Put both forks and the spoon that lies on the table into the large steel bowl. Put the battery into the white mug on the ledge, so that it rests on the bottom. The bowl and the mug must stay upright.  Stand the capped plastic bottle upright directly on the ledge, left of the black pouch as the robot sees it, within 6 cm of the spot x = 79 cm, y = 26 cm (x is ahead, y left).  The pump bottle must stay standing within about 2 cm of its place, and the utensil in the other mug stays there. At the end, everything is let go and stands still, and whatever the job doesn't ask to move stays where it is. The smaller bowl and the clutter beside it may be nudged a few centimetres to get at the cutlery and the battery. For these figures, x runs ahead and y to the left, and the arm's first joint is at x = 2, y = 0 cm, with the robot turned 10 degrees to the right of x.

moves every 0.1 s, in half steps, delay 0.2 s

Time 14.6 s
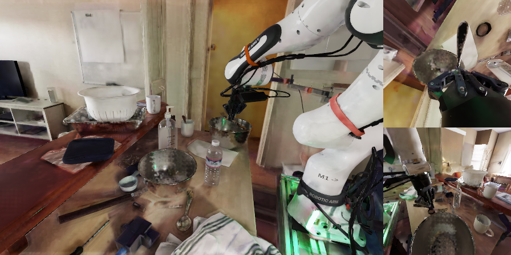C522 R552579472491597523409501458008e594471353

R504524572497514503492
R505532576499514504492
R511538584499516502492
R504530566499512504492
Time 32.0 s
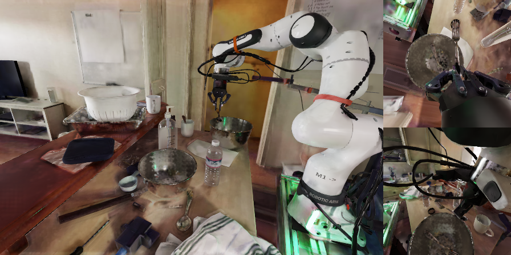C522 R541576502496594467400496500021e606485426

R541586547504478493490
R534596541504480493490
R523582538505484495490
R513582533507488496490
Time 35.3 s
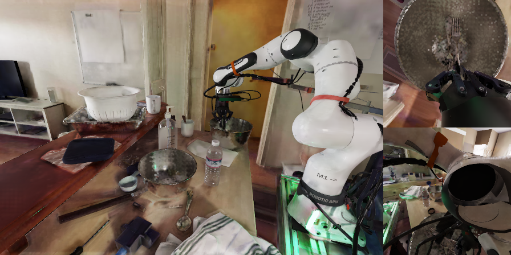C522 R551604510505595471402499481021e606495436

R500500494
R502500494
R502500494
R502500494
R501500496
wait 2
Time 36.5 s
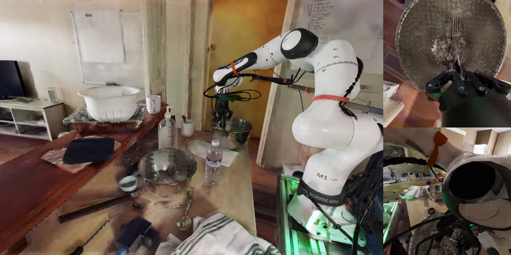C522 R551604510506595470402500481021e606495436

R500498500500500500508
hold
hold
R499464487501496502500
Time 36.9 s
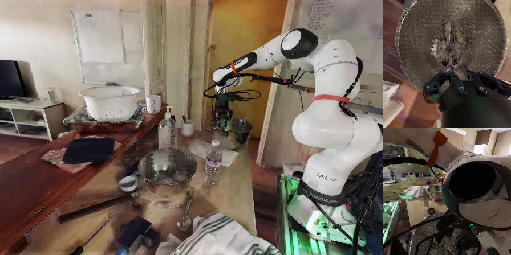C522 R551604509506595470402500481036e606494435

R496432476503494505500
R491404443505484512500
R490390412509476519500
R495406395511472520500
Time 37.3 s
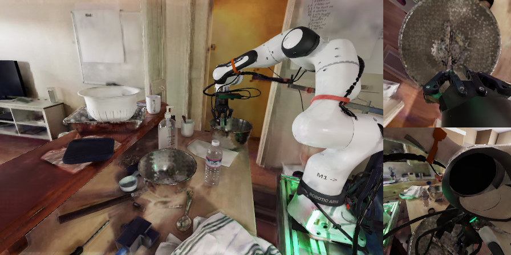C522 R549597508505596471402498479036e606491431

R502430392513472518500
R506452398516472517500
R510478428515480513500
R511484432517480513504
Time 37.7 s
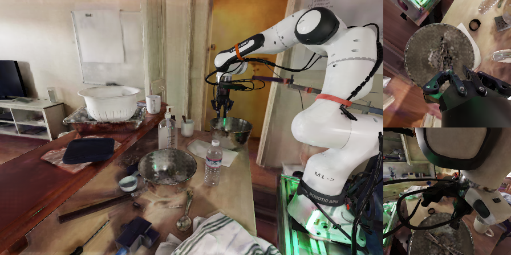C522 R545583493499597474407490466036e606479416

R505484431518478518500
R502478421519474520500
R508482444519480514500
R510484443524480511507
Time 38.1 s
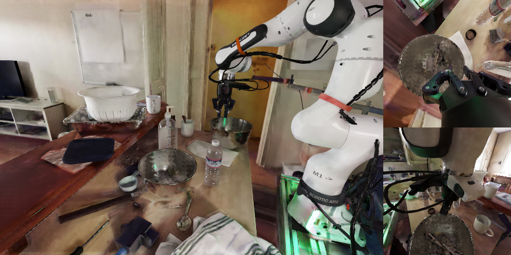C522 R543579480493597477412483455040e601471397

R506486437525478513507
R500486427527474516505e455496337
R499484423529472516506e465506330
R496482420530470517506
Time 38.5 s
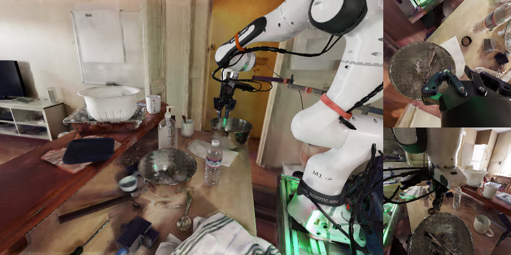C522 R541577470489598481418480446047e595469380

R495480422532472518505
R497480422532472518506
R497480422532472518506
R495480424532472518505
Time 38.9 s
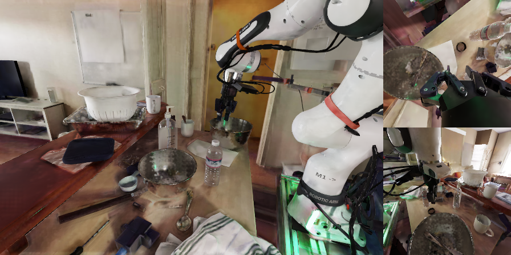C522 R538575456484598487428480434055e593471360

R493480423532472518500
R493482423532472518505e563556360
R491482423532472518500e575562368
R496484449527480516500
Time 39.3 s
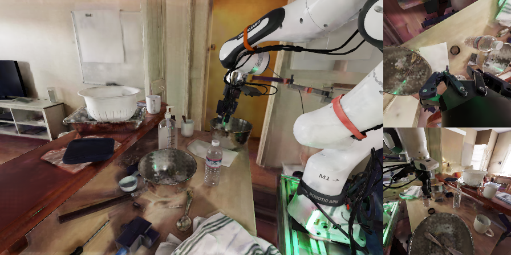C522 R536573440479598495441483421063e598477338

R494484448527480516500
R491484445527478516500
R486484434527476516500
R489486451523482513500
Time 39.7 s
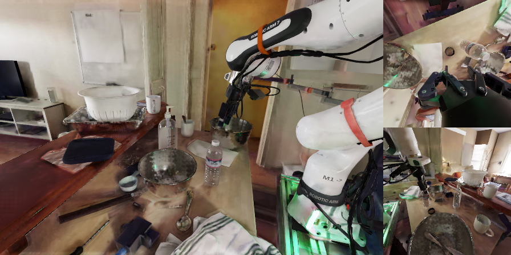C522 R534572430475597501448487415064e606483326

R488486449523482513500
R486488448523482515500
R482490445521482514500
R484490448521484512500
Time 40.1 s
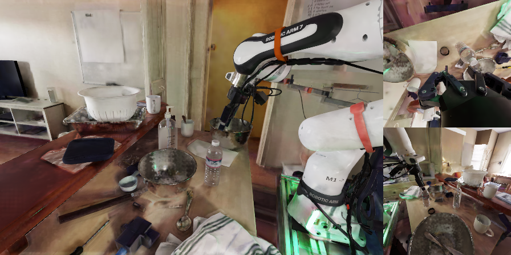C522 R532570418471595506458492410064e618493315

R490492470518490509500
R490496478514494508500
R488500484510498507500
R484502483509498507500
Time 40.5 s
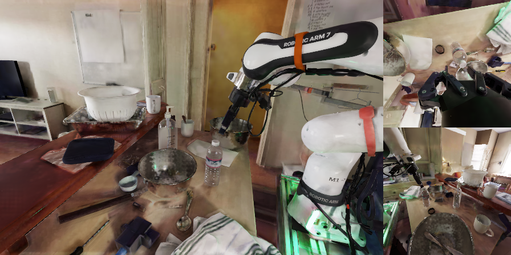C522 R531570411468594509464497407064e626500311

R484502483507500506500
R484500485507500506500e511530482
R483500487506500508500e509530482
R485500487507500506500
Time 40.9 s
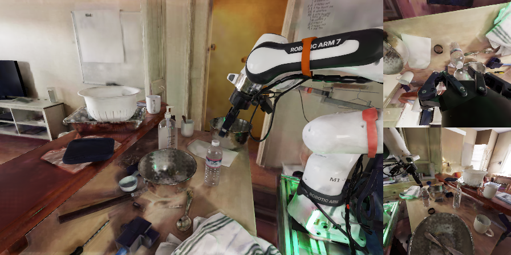C522 R530570408468594510465498406064e628503309

R485500485505498505500
R487500486505498505500
R488498490503500505500
R491498495
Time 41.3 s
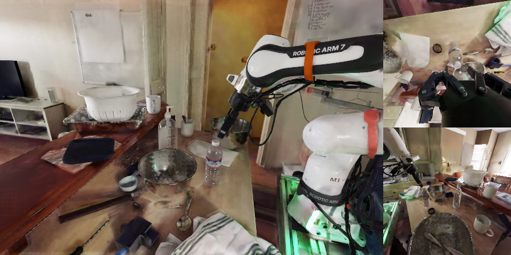C522 R529571406467594512465500406064e629505307

R492496498
R492498500
R492498500
R492498500
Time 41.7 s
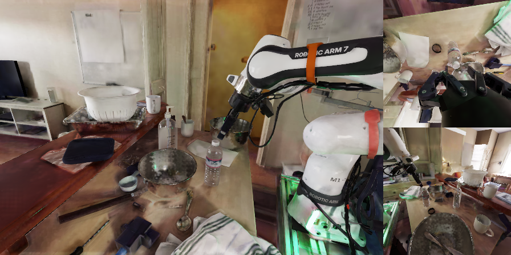C522 R528571405466593512465499406064e630506307

R495498503
R497498503
R499498504
R499500504
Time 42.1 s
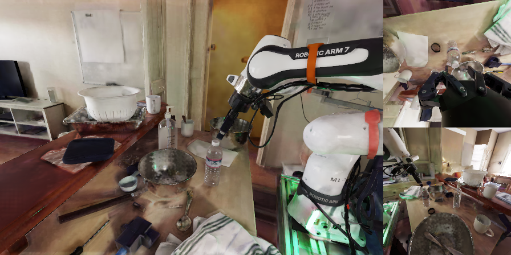C522 R528571405465593512465499406064e630507307

R499500504
R497500503
hold
hold
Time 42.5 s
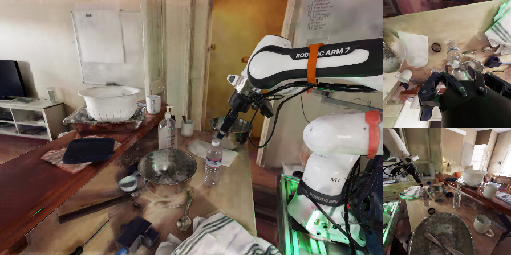C522 R528571405465593513465500406064e630507307

hold
hold
R493518502
R486532504
R486540506
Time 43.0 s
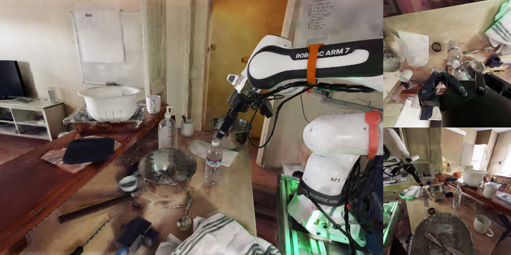C522 R527571406464592514464500407064e630507307

R486540506
R486534504
R486530504
R486526504e470476510
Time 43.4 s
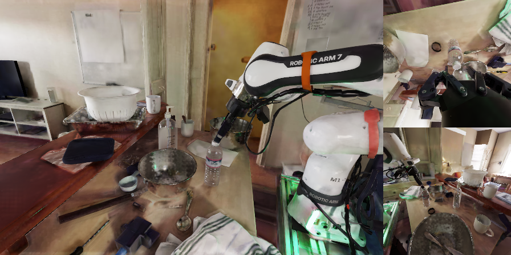C522 R526576406465592515464501407064e628505307

R486524504e469480508
R490522507
R490520512
R493516510
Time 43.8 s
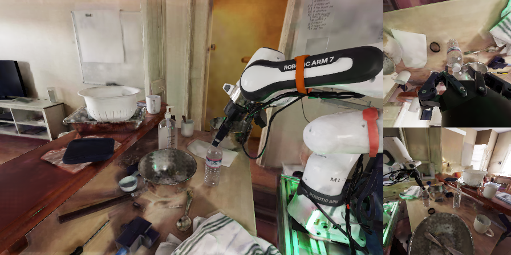C522 R524579406464592514464500407064e627503308

R493510509
R493506509
R494504507
R496502507
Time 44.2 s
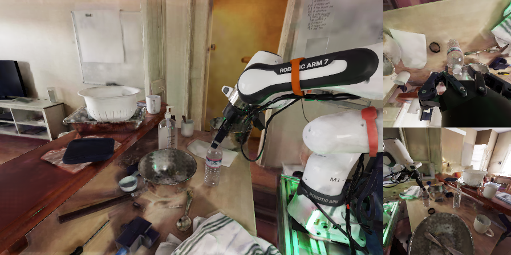C522 R524581406464592514464500407064e625502309

R496502507
R494502507
R493500504498498499460
R491498502500498500460
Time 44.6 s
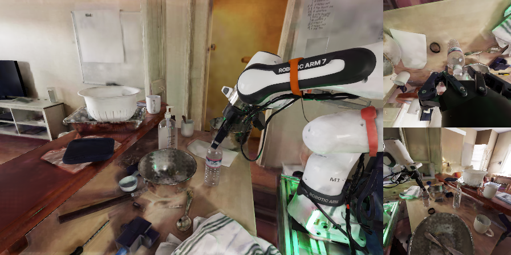C522 R524581407465593514465500406064e624502309

R492496498500498500460e490506493
R495496496500500500460e493512490
R499498498500500500460
R503498497500500500465
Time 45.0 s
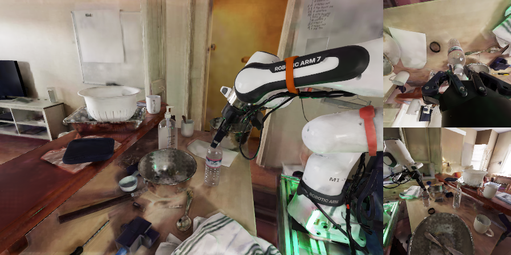C522 R523581408465593513465500406035e623501309

R505498497500500500466
R505498497500500500466
R505498497500500500466
R505498497
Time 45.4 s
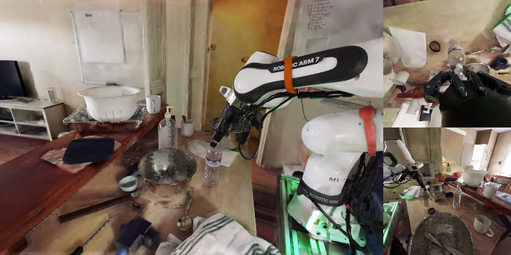C522 R523581408465593513465500406034e622501309

R505498497
R504498501
R504500501
R503500503
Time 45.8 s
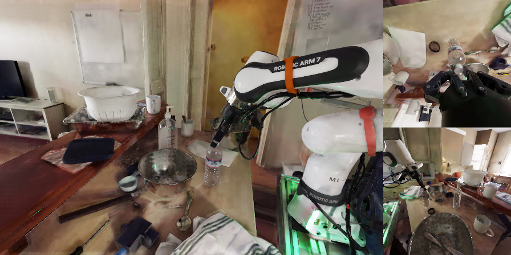C522 R523581407465593513466500406034e622502308

R504502501
R504504501
R504504501
hold
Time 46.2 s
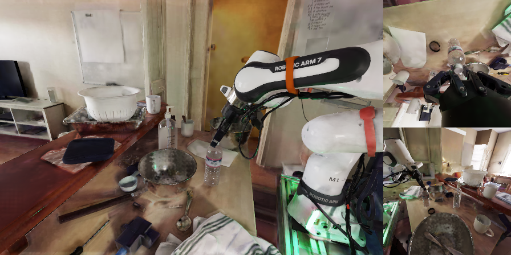C522 R523581407465593513465500406034e622502308

hold
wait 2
R501460496
R503422490500498500490
R504380478500494500490
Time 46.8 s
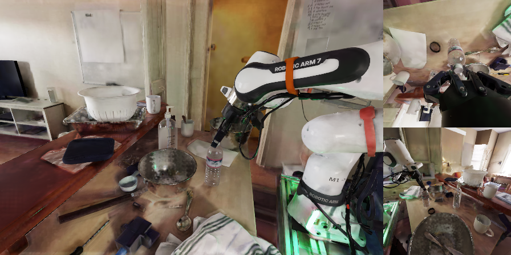C522 R524581407465593513465500406034e623504307

R504350470501494498490
R495340459501494498490
R485342452501494496490
R459358447501494496490
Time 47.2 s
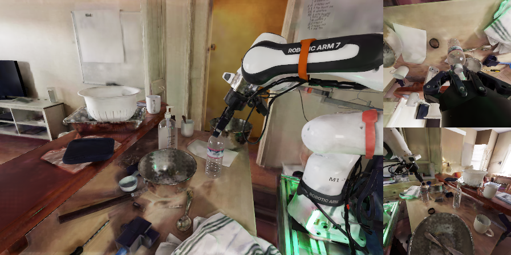C522 R523563403463592511471499404034e626507305

R439372445500494494490
R428402454498496493490
R422426467496498493490e463424541
R417446478496498491490e457414550
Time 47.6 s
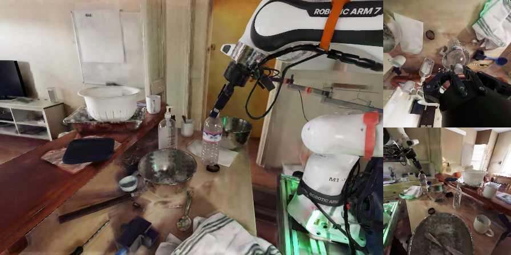C522 R514543391460591510478501402034e626507306

R434464491495500490490
R427468492494500492490
R421468494495498495490
R408468488497498495490
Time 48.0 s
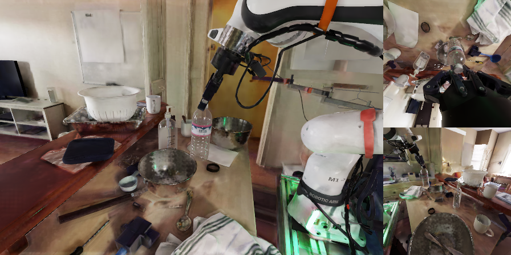C522 R504538386462592508482500402034e622502308

R420470496
R414470494499500498490
R408468494498498499490
R399466490498498499490
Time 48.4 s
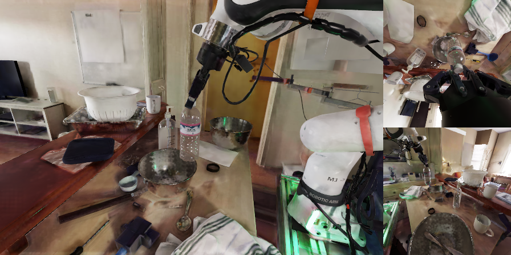C522 R496537383464593506485501401034e616497311

R414470494
R410468495498498501490e453438562
R404466493497498503490e450438565
R395464489497496503490
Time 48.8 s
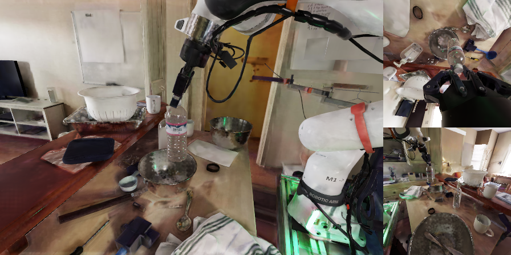C522 R483535379464593505489501401034e609492315

R414468494
R412464496498498501490
R408462494498498501490
R396458491499498502490
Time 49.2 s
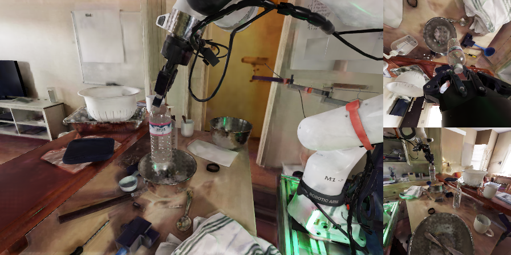C522 R473534375464593503493500400034e603489319

R414460496
R412456496499498502490
R409452493499498504490
R398448487497496503490
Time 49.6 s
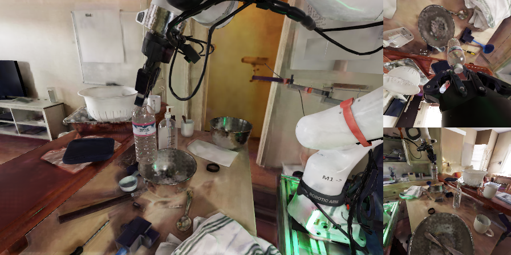C522 R461533371465594502497501400034e594486324

R415448492e448466573
R413444492498498506490
R412440489498498506490
R401436482498498508490
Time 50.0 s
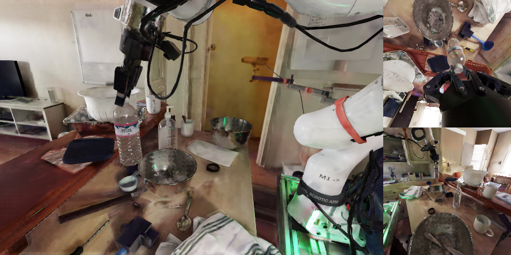C522 R450532367466594501501501400034e585485329

R420438490498500508490
R420436490498500506490
R418436487498498506490
R412434481
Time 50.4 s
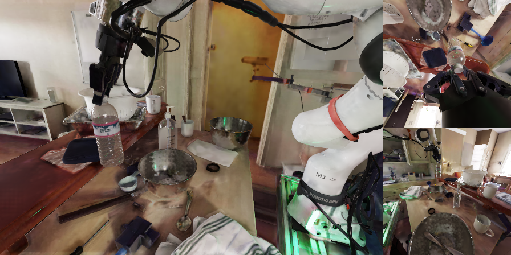C522 R439531363465594499504500400034e577486334

R430434488499500504490
R427438485501500504490
R420444483501500504490
R407452476502500507490
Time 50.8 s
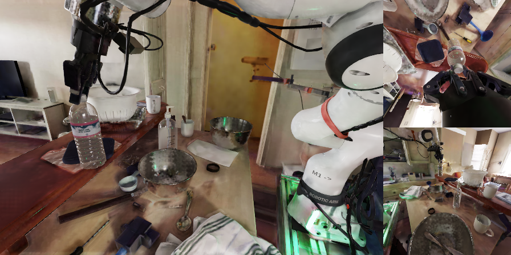C522 R428530360465594496508499400034e567489339

R421458484504502507490
R423476486505504505490
R421488484505502505490
R418492481504502507490
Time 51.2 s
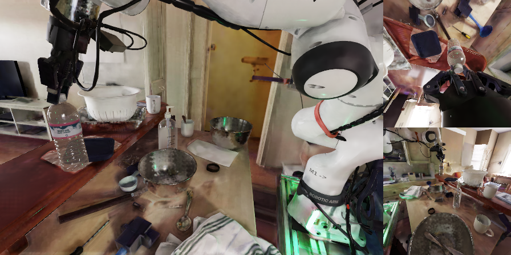C522 R417532355466594494511497401034e555496344

R431484487506502508490
R446484491506504508490
R459482490505504510490
R468478489504504509490
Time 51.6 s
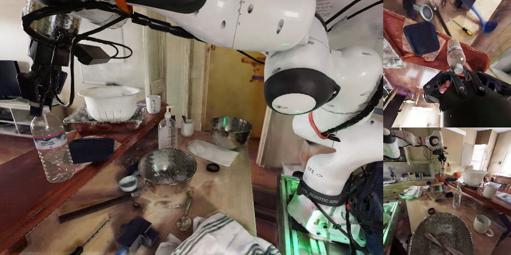C522 R409539354467594494513498401034e548502347

R472472490503504511490
R473474492501504511490
R474472495501504511490
R473478494501504511490
